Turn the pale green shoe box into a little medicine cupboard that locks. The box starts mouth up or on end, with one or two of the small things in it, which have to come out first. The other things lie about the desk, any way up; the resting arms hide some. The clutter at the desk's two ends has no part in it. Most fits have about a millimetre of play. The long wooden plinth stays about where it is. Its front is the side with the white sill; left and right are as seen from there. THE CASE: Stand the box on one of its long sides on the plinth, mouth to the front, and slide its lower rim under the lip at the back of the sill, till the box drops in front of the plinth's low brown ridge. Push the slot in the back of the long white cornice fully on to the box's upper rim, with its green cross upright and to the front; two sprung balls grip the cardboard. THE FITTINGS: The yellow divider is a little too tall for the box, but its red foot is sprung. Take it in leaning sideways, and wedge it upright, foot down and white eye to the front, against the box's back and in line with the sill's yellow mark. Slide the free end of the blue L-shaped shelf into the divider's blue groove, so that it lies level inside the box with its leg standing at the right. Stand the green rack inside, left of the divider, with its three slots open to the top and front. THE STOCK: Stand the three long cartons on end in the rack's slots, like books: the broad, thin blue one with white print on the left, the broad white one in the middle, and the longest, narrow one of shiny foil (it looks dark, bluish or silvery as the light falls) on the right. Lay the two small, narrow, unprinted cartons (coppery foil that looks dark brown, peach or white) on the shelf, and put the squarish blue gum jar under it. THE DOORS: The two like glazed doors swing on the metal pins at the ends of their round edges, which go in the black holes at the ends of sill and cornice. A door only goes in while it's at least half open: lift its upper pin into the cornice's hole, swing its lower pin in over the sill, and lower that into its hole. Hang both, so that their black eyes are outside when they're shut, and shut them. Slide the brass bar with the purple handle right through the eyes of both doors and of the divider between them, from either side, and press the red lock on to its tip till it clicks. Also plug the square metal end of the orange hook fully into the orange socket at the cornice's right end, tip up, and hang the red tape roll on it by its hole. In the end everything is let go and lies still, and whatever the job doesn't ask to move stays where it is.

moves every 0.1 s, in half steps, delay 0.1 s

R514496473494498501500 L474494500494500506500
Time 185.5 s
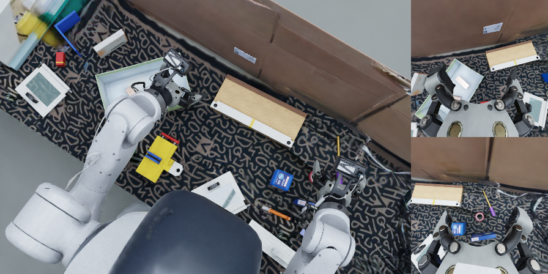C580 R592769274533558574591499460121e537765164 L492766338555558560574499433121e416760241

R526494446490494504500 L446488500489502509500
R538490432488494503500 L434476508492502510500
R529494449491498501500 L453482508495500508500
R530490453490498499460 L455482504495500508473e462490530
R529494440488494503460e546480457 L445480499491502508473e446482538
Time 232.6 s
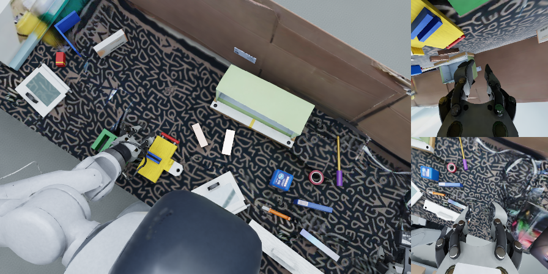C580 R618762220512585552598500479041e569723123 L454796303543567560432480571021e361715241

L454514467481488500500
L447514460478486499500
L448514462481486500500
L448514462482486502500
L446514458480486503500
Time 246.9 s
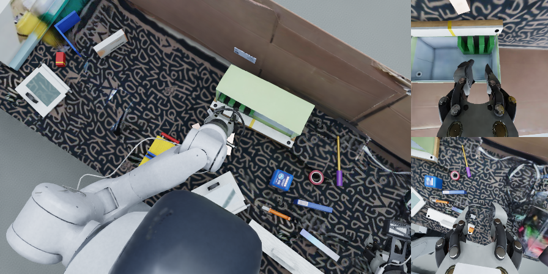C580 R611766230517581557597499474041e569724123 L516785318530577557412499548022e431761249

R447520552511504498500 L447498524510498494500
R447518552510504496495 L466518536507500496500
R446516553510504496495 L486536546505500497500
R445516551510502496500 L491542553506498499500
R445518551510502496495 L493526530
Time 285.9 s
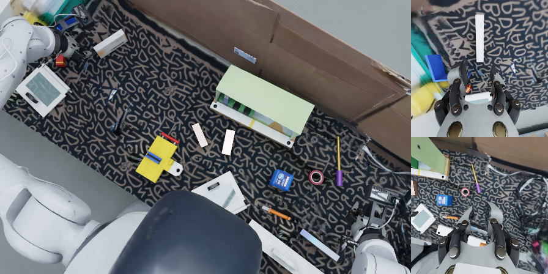C580 R606767249518578559595500470024e574736137 L411795373541587529558500418046e373709283

R505500497
hold
hold
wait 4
L510522505
L520544509
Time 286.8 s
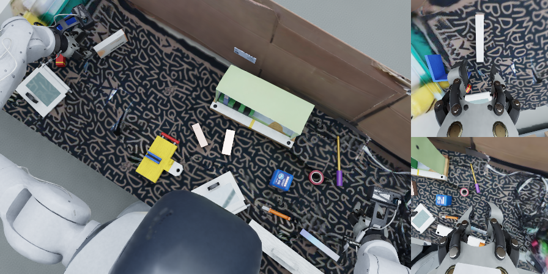C580 R606767248519578559595500470024e575734137 L412798373540587529557501418046e375712283

L524548509
L521538511
L516528511
L514522508
L508510505
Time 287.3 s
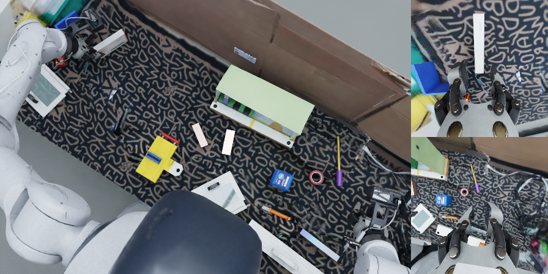C580 R606767248519578559595500470024e575734137 L416806375540587529557501418046e379719285

L504504502
L502502499499500498460
L502502499499500498460
L502502499499500498467
L502502499500500500481
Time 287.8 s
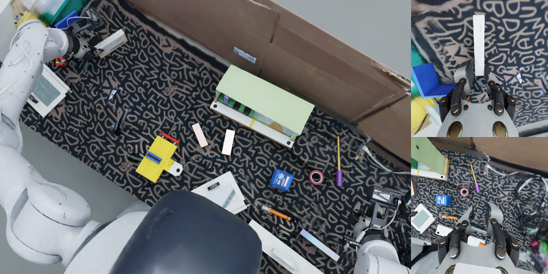C580 R606767248519578559595500470024e575734137 L416806376541587529557500418019e380720285

L502502499500500500482
L502502499500500500482
L499478498
L497456499
L497444502
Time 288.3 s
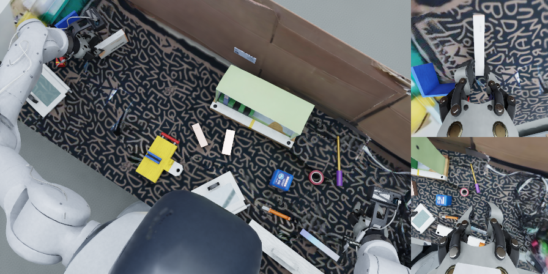C580 R606767248519578559595500470024e575734137 L416802375541587529557500418018e379718285

L499446503
L500468500
L498490501
hold
hold
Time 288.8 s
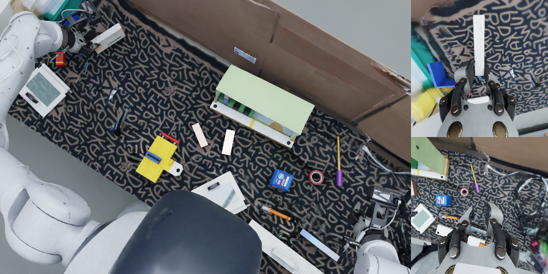C580 R606767248519578559595500470024e575734137 L417794375543586529557499418018e374712283

hold
L510492478497498483490
L519486455493496466490
L517486447492496465490
L516490446491496466490
L518490449491494466490
L517490452488492465490
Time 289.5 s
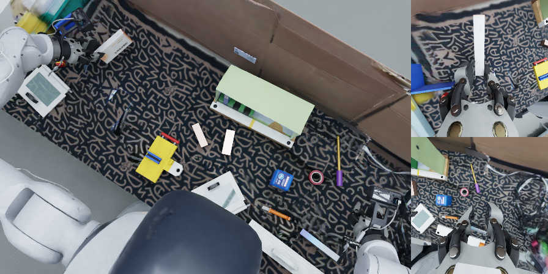C580 R606767248519578559595500470024e575734137 L423790363568568526557473422018e370707279

L519490451488492465490
L519490455489492467490
L524492455486492466490
L526492458488488465490
L526494458486486466490
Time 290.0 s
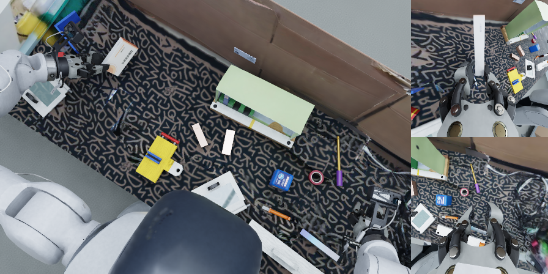C580 R606767248519578559595500470024e575734137 L429787353583548527551450430018e367706276

L526494458484488467490
L528492462484486467490
L529492463483484466490
L531492462482486467490
L529496463481486469490
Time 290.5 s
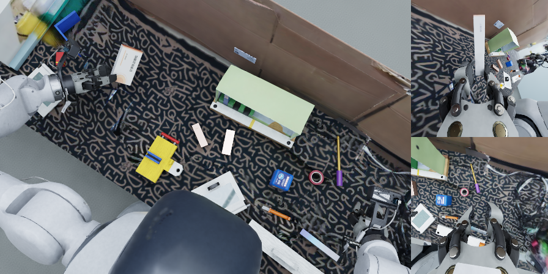C580 R606767248519578559595500470024e575734137 L437784343591524534539425447018e366711269

L530494465481484469490
L532494464481484469490e496532460
L533496466479484470490e497536457
L533494473478482472490
L534494474479482473490
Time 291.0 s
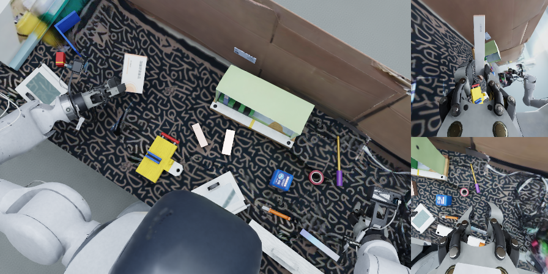C580 R606767248519578559595500470024e575734137 L444782336589508544525410466018e365718262

L534496472479482473490
L536498471476482473490e506538449
L537498472474484474490e507540444
L536492478476482473490
L538490481477482474490
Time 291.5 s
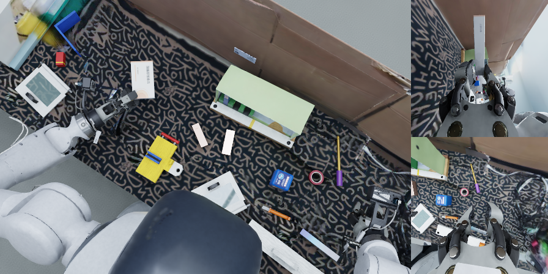C580 R606767248519578559595500470024e575734137 L453781330582499558506401489018e367725251

L538494478474482476490
L539498476474484476490e516532450
L540498477473484475490e521536447
L538496481471482476490
L541496482472484477490
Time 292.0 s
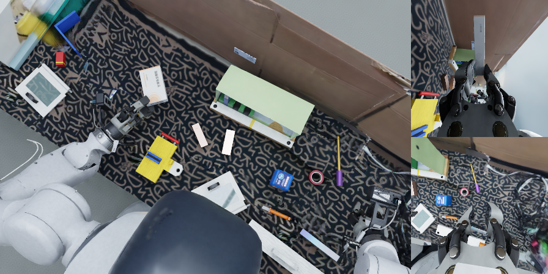C580 R606767248519578559595500470024e575734137 L463781325571499570485402513018e371732241

L544500480470486478490
L545500481470486478490
L545498481470486478490
L546500483468486480490
L547498485468486480490
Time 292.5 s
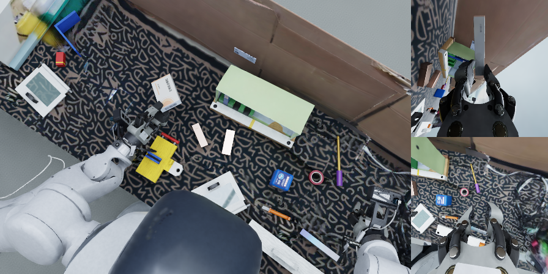C580 R606767248519578559595500470024e575734137 L473782321561508579465413536018e376738234

L549498484470488478490
L549500484468488480490
L550502486467488481490
L553498486468490480490
L553500486468492480490
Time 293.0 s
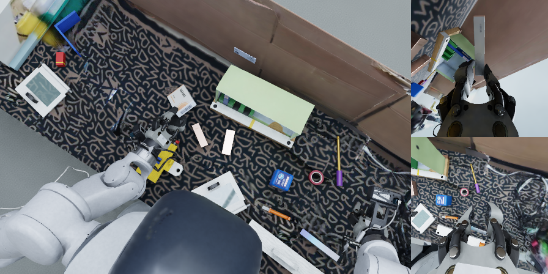C580 R606767248519578559595500470024e575734137 L487784317555524580445437555018e386746229

L554502488468492480490
L554502488467492481490
L555500487467492481490
L556502489468494480490
L557504490468496480490
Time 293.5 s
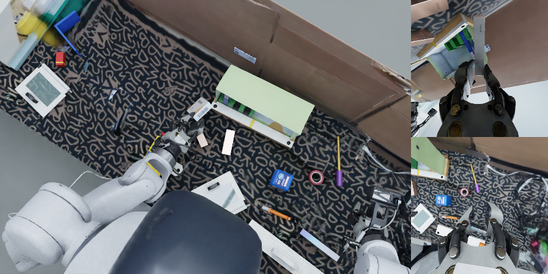C580 R606767248519578559595500470024e575734137 L499786313554537575434464566018e396752226

L551506492470496481490
L547504492473496484490
L538504493480498487490
L521502496490500492490
L515504498492500495490
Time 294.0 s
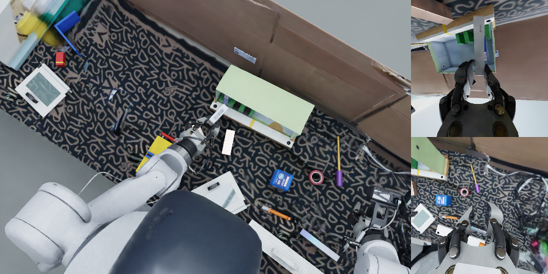C580 R606767248519578559595500470024e575734137 L509787312558544568429486569018e405756226

L520504497490498495490
L520502497490498495490
L515502498491500494490
L515502498492500495490
L513502502492500495490
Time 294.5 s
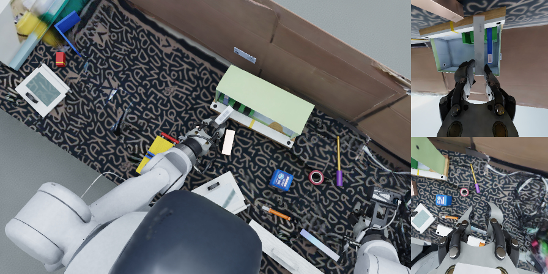C580 R606767248519578559595500470024e575734137 L513788310560548564428496569018e409757226

L513500499492500495490
L510502501493498497490
L507502500
hold
hold
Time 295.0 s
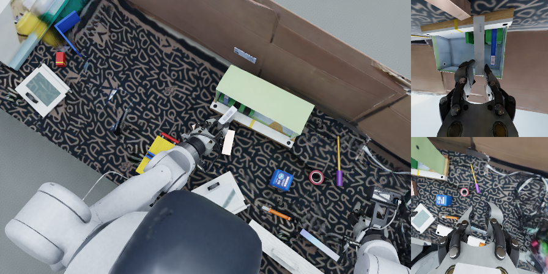C580 R606767248519578559595500470024e575734137 L515788310560549563428500569018e411758226

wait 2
L501500506
L505498511
L505498511502500499490
L506500510
L505500511
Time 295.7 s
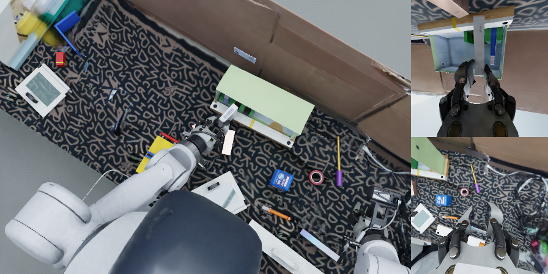C580 R606767248519578559595500470024e575734137 L516788313560548563428500569018e412758227

L505498511
L505500511
L506500510502500499490
L506498510
L505500508502498499490
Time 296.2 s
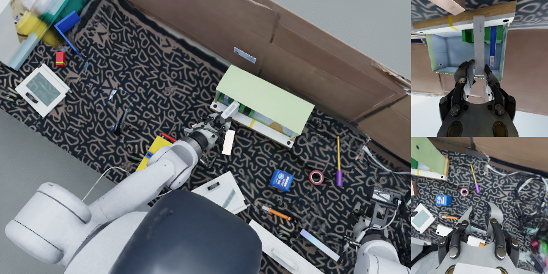C580 R606767248519578559595500470024e575734137 L517788315561547564428500569018e414759228

L503500508500494500490
L505500504500488500490
L510498501500484500490
L515498498500484500490
L515498498500486500490
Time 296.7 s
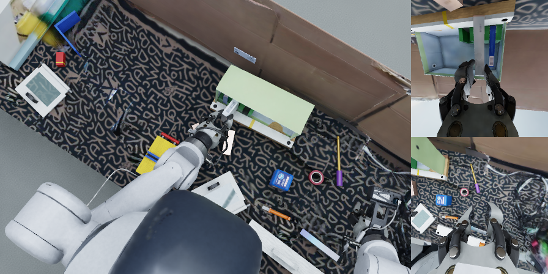C580 R606767248519578559595500470024e575734137 L518788317553547571420500560018e419759227

L516500499499486498490
L514500500499486498490
L512500500500492500490
L512500500500492500490
L513500502500486500490
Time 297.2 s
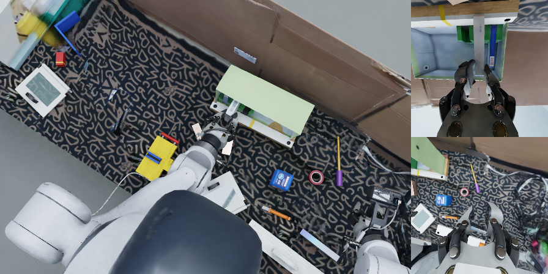C580 R606767248519578559595500470024e575734137 L521788317543547577413500549018e427760225

L512498500500492500490
L509498504e501504516
L505500508e496506524
L506500510
L506500510
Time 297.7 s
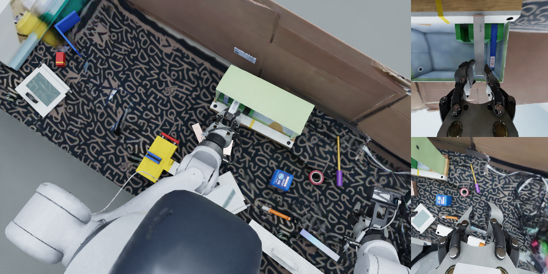C580 R606767248519578559595500470024e575734137 L523788319541547578412500547018e430760227

L506500510
L506500510
L507502512
L507500512e502504522
L506500510e499504522
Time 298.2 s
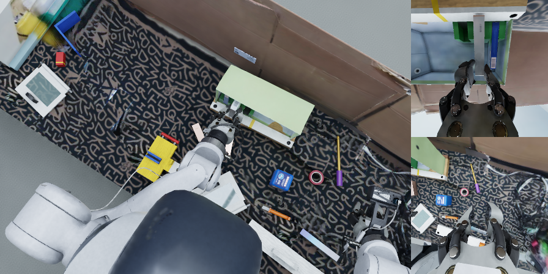C580 R606767248519578559595500470024e575734137 L524789322541548578411501546018e431761230

L506498510
L506500510
L507500512
L506500513
L506500513
